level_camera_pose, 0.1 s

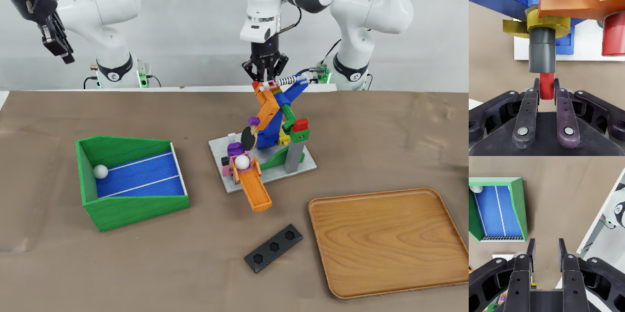R -366 556 673, 13 99 4, -32 0 95, 29. L 109 758 788, 10 97 -23, -94 2 -33, 21. Camera 896, 2 82 58, 100 -2 0
R409639418513599504468500595029 L527689447510597477406502467021

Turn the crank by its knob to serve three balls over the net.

L522685445510596476406502467000
